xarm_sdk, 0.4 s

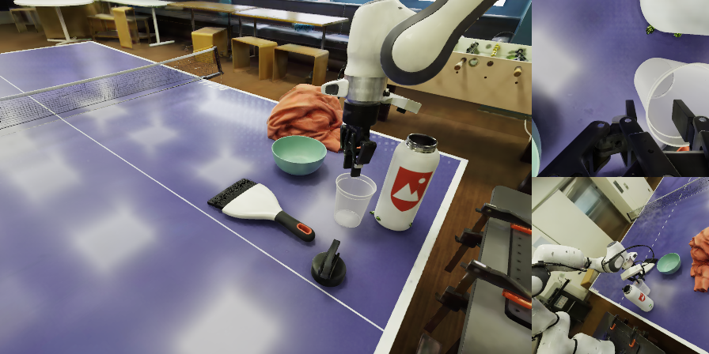R 503 -1 127, -10 9 -99, -71 69 13, 40. Camera 328 588 506, 48 -65 -58, -79 -61 2
arm.set_servo_cartesian([503.5, -1.3, 126.8, 172.3, -0.5, -134.0])
arm.set_gripper_position(385)

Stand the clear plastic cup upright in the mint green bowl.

arm.set_servo_cartesian([501.5, 2.1, 102.9, 171.9, 0.1, -134.5])
arm.set_gripper_position(212)
